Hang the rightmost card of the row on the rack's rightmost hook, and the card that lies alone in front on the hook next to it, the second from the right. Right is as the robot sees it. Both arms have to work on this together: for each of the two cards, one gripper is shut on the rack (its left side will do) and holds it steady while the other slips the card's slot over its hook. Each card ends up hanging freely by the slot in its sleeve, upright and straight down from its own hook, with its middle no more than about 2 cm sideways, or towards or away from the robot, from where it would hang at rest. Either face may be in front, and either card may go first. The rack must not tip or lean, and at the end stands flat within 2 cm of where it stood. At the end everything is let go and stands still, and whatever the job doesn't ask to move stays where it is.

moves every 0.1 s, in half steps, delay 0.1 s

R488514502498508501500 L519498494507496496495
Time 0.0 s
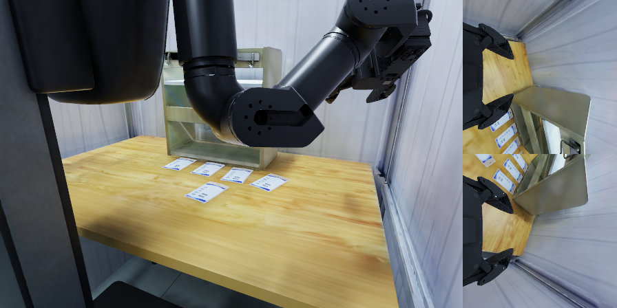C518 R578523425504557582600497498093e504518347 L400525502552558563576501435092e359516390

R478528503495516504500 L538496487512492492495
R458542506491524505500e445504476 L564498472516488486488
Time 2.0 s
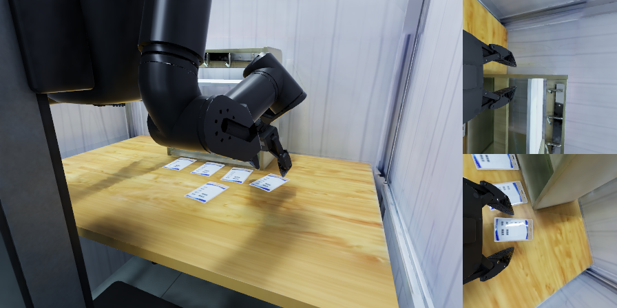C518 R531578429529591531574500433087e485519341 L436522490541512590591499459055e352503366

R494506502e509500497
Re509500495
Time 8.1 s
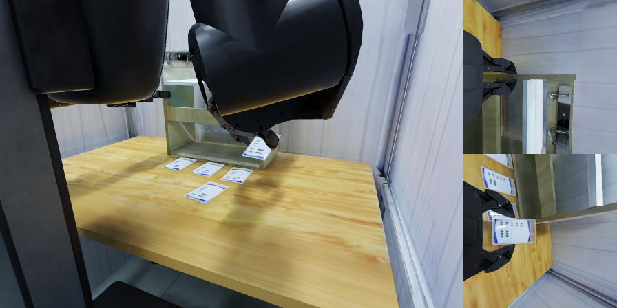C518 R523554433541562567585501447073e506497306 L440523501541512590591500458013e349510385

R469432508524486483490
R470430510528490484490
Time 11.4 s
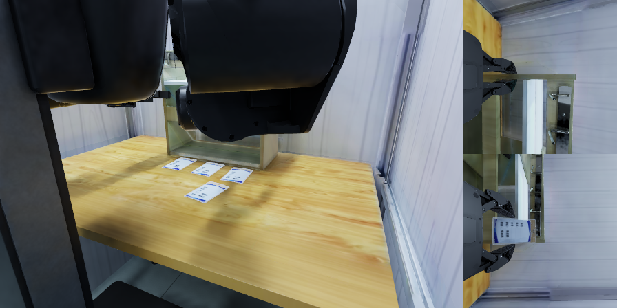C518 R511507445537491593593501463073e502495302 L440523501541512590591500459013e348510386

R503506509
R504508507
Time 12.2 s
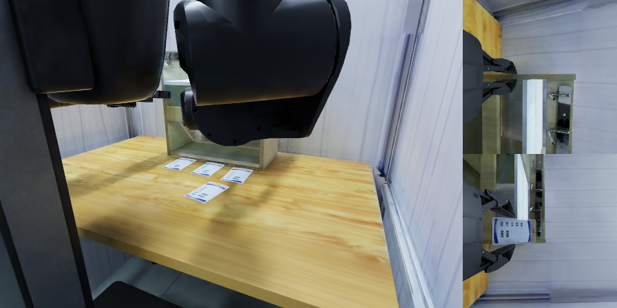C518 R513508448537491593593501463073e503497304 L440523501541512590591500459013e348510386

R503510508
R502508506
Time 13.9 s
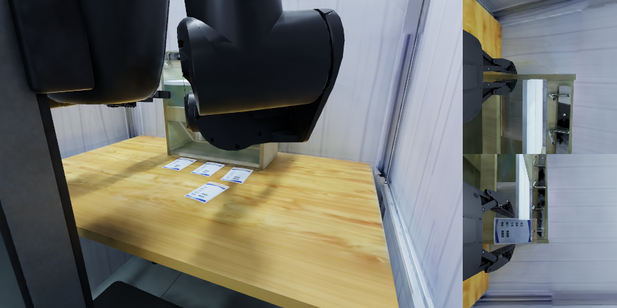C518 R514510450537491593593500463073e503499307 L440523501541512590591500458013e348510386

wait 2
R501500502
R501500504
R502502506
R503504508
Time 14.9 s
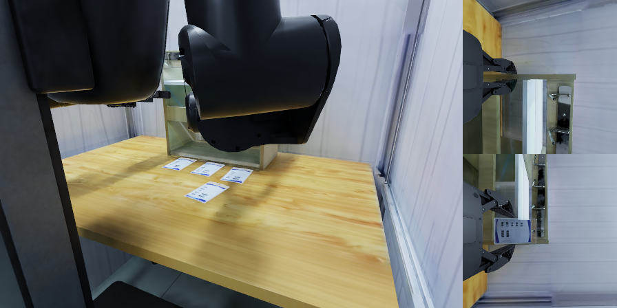C518 R514510452537491593593500463073e503500308 L440523501541512590591500458013e348510386

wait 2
R501502502
R501504502
R503504503
R504504505
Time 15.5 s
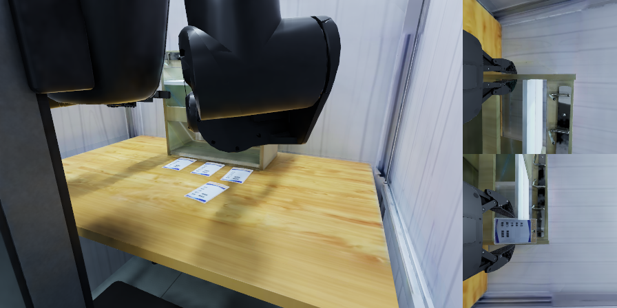C518 R514510452537491593593500463073e503501308 L440523501541512590591500458013e348510386

R504504507
R504504507
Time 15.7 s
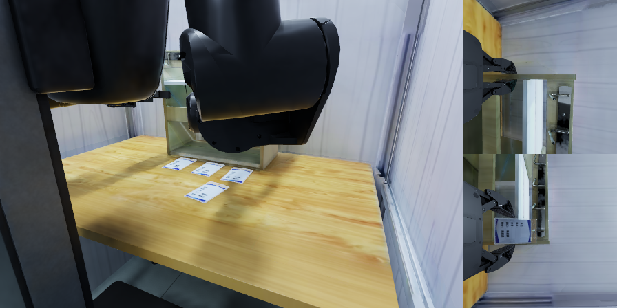C518 R515510453537491593593501463073e503501308 L440523501541512590591500458013e348510386

R501504504
hold
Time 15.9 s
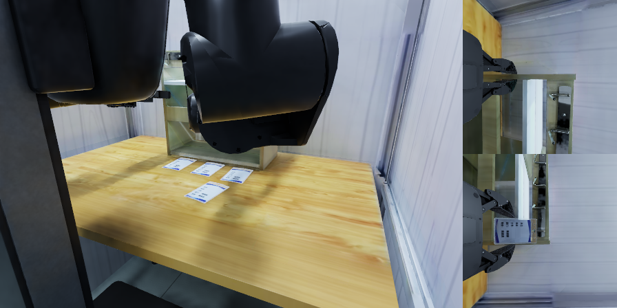C518 R515511453537491593593501463073e503501309 L440523501541512590591500458013e348510386

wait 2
R503504503
R504504507
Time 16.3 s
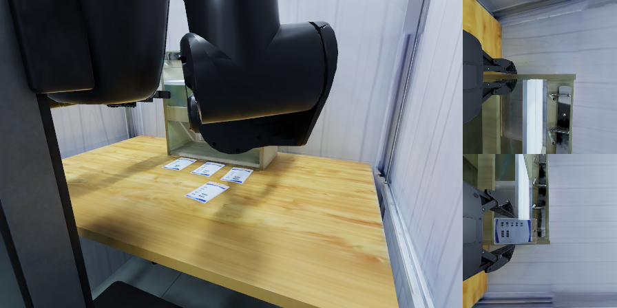C518 R515511453537491593593500463073e503502309 L440523501541512590591500458013e348510386

R505504509
R505502509
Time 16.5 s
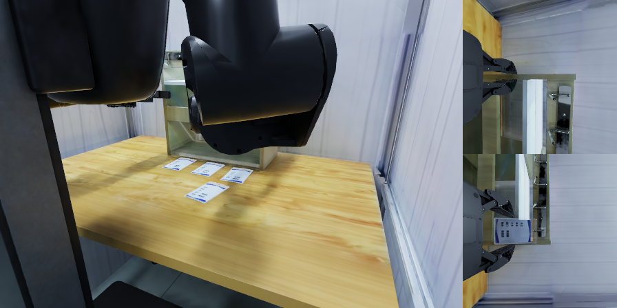C518 R515511454537491593593500463073e503502310 L440523501541512590591500458013e348510386

R504502505499500498514
R501500502499500498511
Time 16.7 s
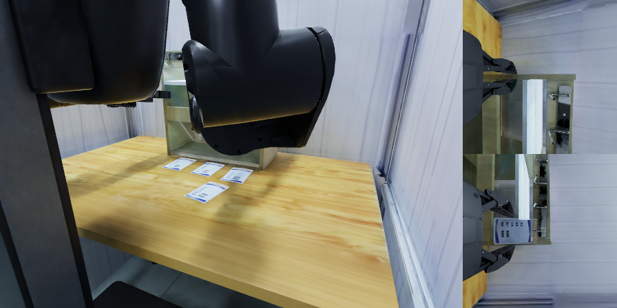C518 R516512455537491593593500463074e503502310 L440523501541512590591500458013e348510386

R500502500500500500509
hold
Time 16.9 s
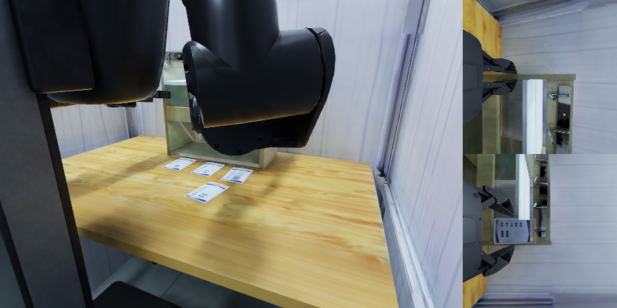C518 R516512455537491593593500463081e503503311 L440523501541512590591500458013e348510386

hold
hold
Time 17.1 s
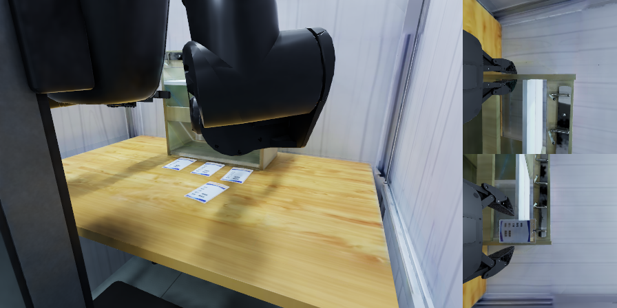C518 R516512455537491593593500463084e503503311 L440523501541512590591500458013e348510386

hold
R493500486
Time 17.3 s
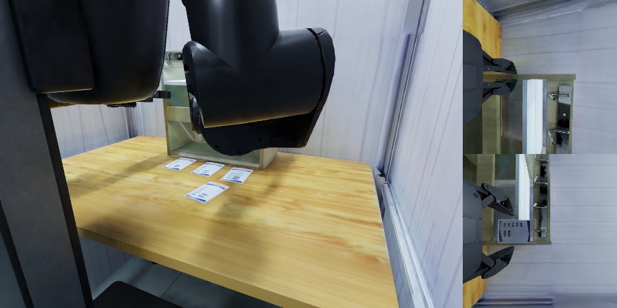C518 R516512455537491593593500463084e503502310 L440523501541512590591500458013e348510386

R485500469
R481518451492496503500
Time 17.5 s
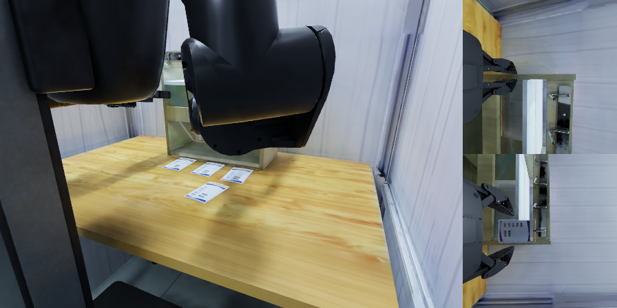C518 R515512453537491593593500463084e503501309 L440523501541512590591500458013e348510386

R480534441484492503500
R496554463477488506500
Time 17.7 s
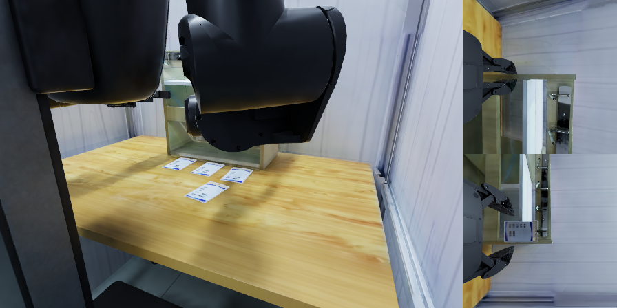C518 R513514448535494593594500465084e504498305 L440523501541512590591500458013e348510386

R509568489472484510500e525470481
R516568497469486508500e526476489
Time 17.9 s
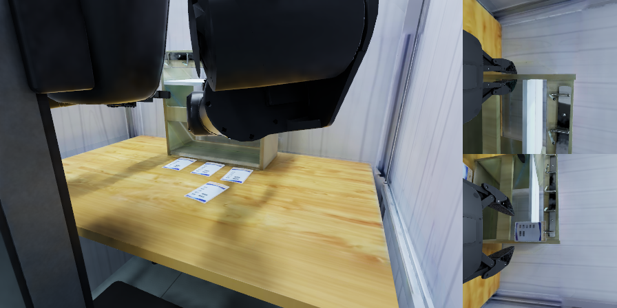C518 R512521445530505595595500470084e507493302 L440523501541512590591500458013e348510386

R516566492468488507500
R509564490468488507500
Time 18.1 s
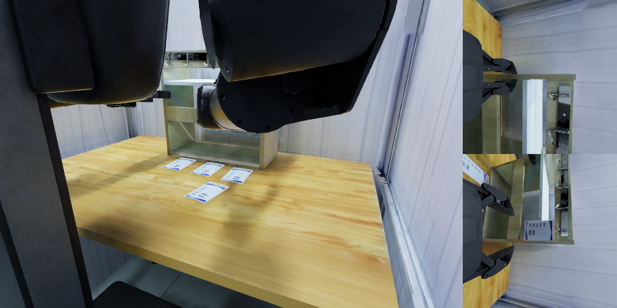C518 R514529445525518595597500475084e509491301 L440523501541512590591500458013e348510386

R506566487468490507500
R498564482468492507500
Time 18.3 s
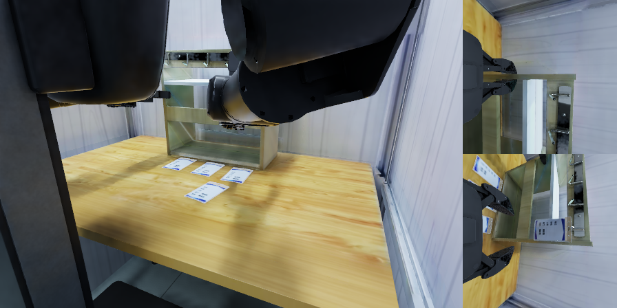C518 R515537443520530593598500479084e514489301 L440523501541512590591500458013e348510386

R493564479468494505500e510500505
R486558477468498505500e494512508
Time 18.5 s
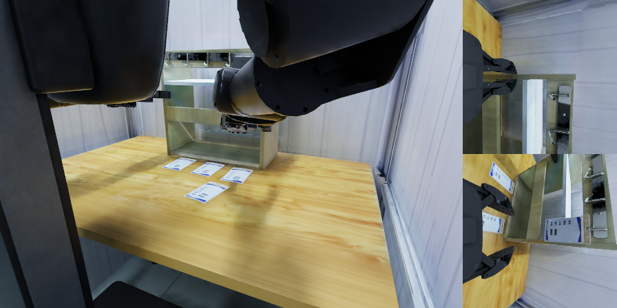C518 R514546441517543589598500481084e516488302 L440523501541512590591500458013e348510386

R483554476468504507500
R476548474468506507500
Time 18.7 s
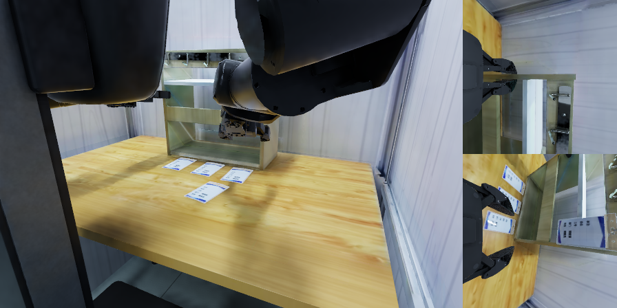C518 R512553437516554582598500481084e515490303 L440523501541512590591500458013e348510386

R469546472468508507500
R461540473472512510500
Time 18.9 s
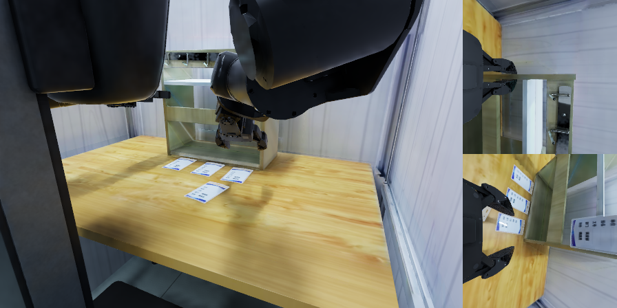C518 R510559433517565574598499479084e514493305 L440523501541512590591500458013e348510386

R457536474474516509500
R454532471474516509500
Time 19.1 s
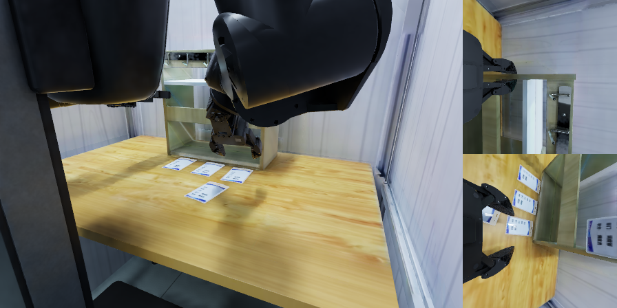C518 R506565430518574565596499473084e509498307 L440523501541512590591500458013e348510386

R450528473474516511500
R450524471474520511500e400544536
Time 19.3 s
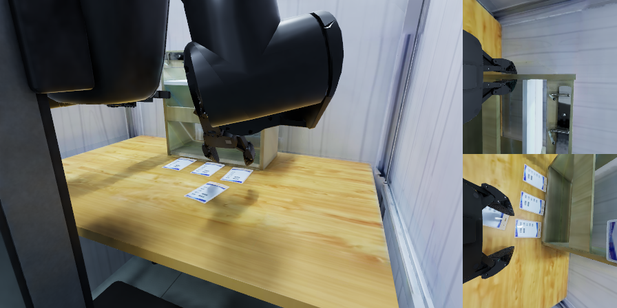C518 R501569426519581555595499468084e502503311 L440523501541512590591500458013e348510386

R447524469477524512500e396534536
R445522468477524514500
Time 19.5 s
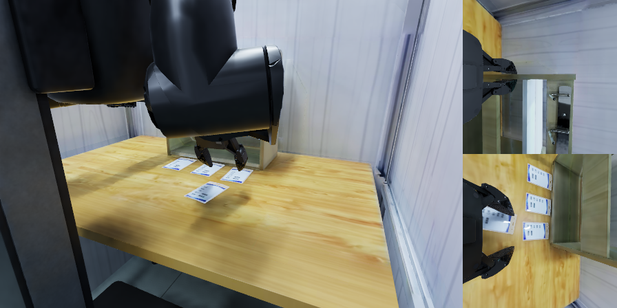C518 R496571422520587546592499461084e492507314 L440523501541512590591500458013e348510386

R443524464475522515500
R454520471479520513500
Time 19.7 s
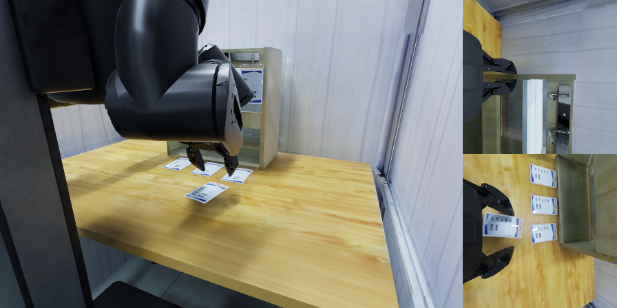C518 R490574418519591536588500453084e481509318 L440523501541512590591500458013e348510386

R464520474482516510500e469506519
R481524481486510507500e510508509
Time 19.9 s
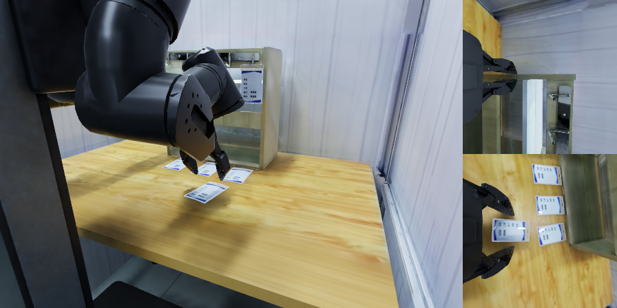C518 R485575415517594528585501447084e474510321 L440523501541512590591500458013e348510386

R490530484489500506500
R500518494
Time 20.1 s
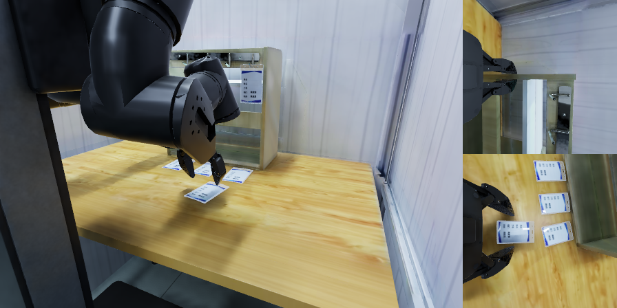C518 R483578413515596523584500445084e474511322 L440523501541512590591500458013e348510386

R505508496
hold
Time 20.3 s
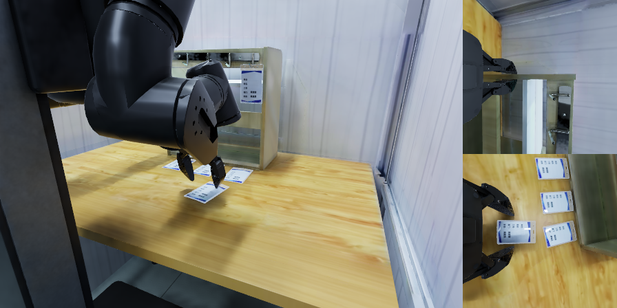C518 R483580413514597522584500446084e475511323 L440523501541512590591500458013e348510386

R503500497
hold
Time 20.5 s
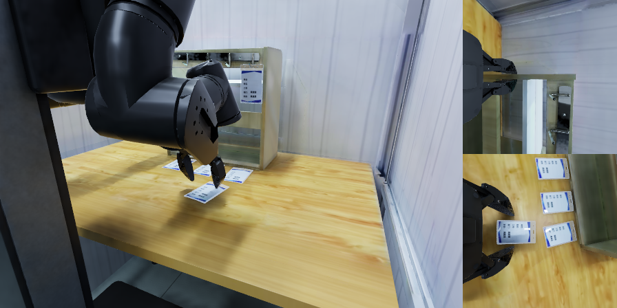C518 R483580413514597522584500446084e475511323 L440523501541512590591500458013e348510386

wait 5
R502512495
R505526490
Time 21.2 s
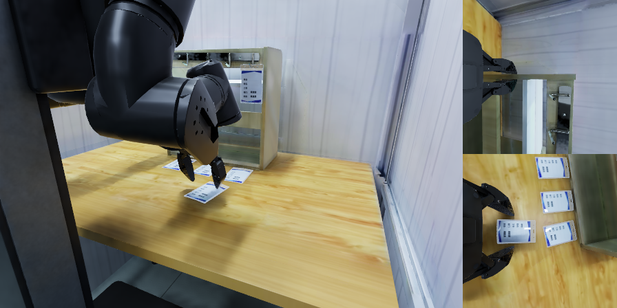C518 R483580413514596522584500445084e476511322 L440523501541512590591500458013e348510386

R501528489
R496522495e548502492
